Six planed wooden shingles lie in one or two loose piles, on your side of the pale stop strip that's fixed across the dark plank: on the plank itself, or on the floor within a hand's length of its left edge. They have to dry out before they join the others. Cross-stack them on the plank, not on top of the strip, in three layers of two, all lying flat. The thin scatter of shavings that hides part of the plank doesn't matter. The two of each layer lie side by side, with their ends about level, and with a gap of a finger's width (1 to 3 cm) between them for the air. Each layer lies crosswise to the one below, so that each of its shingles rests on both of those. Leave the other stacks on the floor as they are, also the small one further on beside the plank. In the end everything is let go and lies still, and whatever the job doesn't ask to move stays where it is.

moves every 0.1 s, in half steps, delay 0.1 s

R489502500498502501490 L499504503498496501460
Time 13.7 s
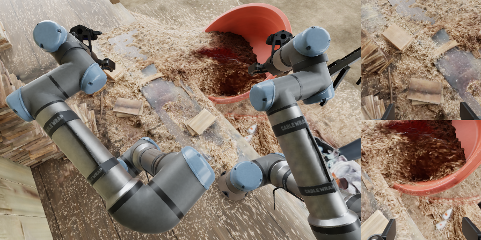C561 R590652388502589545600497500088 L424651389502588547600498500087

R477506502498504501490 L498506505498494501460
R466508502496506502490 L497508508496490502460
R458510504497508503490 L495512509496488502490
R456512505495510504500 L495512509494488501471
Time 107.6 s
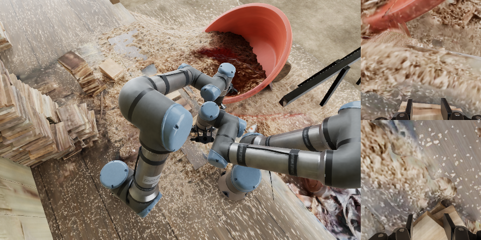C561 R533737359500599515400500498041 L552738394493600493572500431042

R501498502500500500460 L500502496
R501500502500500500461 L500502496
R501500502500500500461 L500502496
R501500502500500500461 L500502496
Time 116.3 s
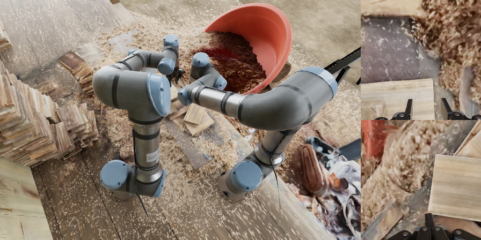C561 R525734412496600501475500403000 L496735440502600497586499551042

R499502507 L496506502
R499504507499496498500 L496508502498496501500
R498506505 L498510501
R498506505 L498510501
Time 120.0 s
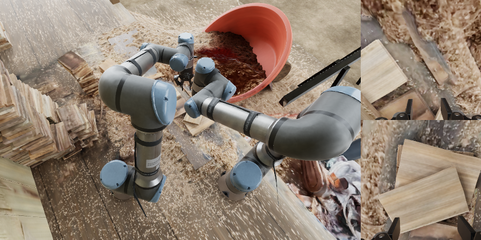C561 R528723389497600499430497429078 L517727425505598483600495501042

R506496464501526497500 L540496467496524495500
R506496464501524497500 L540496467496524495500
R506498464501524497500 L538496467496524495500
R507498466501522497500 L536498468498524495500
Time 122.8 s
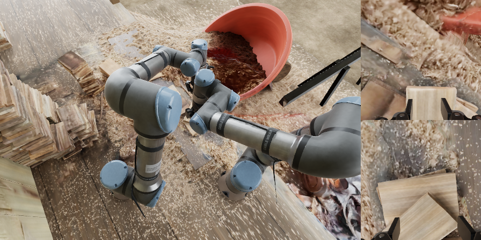C561 R530722375502600501410502457078 L531728411505597476594487467042

R501500493 L507498492
R502498495 L506498493
R500498496 L505498496
R501498497 L505498496
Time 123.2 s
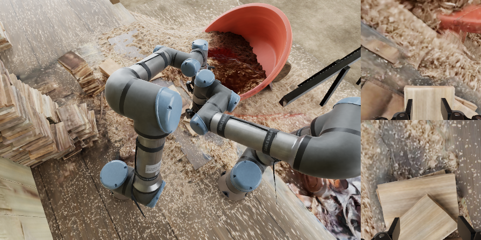C561 R530722375502600501409502458078 L532728410505597476593486466042

L503498497
L503498497
L503498497
hold
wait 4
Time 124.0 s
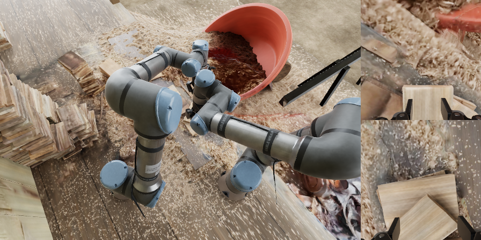C561 R530722374502600501409502458078 L533727409506597476593486466042

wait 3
R500512500 L501512506
R501522497502502499500 L503522512
R501532497 L506532517
R501538497 L509542520
R502540499 L510544522
R502542499 L510546522503502501500
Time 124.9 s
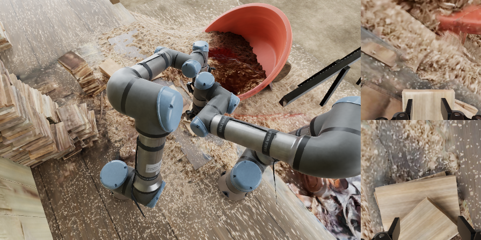C561 R530726374502600501409502459078 L533731411506597475593486466042

R502544499 L510546522
R502538499 L509542520
R503540497 L508542514
R503542497 L508544507
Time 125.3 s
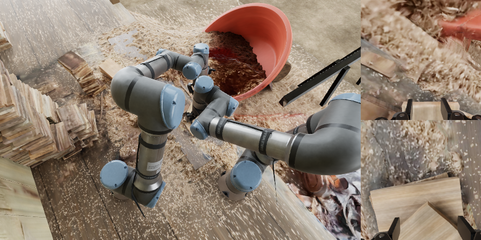C561 R530731374502600501409502459078 L534736413505597476593486465042

R505544496 L505546502
R503536497 L504538498
R504528498 L503534497
R502522499 L501526497
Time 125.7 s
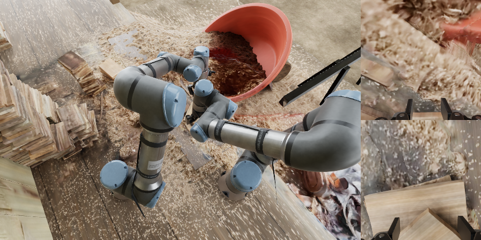C561 R530736373502600501409502459078 L535740413505597477593487465042

R502514499500500500490 L500520496
R502510499500500500490 L499514492
R500506500500500500484 L498510490
R500502500500500500484 L496506491
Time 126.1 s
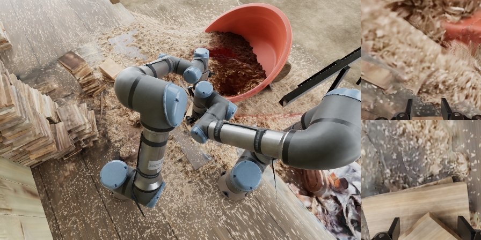C561 R531737373502600501409502459072 L535742413505597477593487465042

R501502502500500500484 L497504493
R501500502500500500488 L498500496
R501500502500500500486
R501500502500500500488
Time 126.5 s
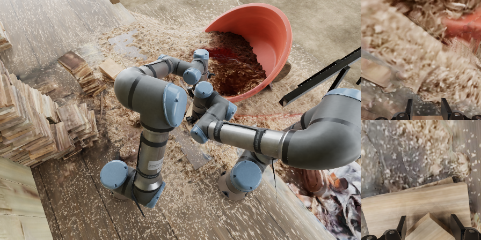C561 R531737373502600501409502459058 L535743412505597476593487465042

R500500500500500500486
R500500500502500499488
R498498501502500499486
R500498500502500499487
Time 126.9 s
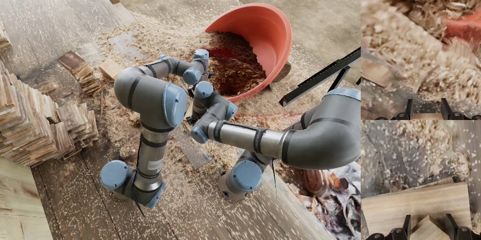C561 R531737373502600501409503459046 L535743412505597476593487465042

R501498502500500500486
R501498502500500500488
R501500502500500500460
R501500502500500500461
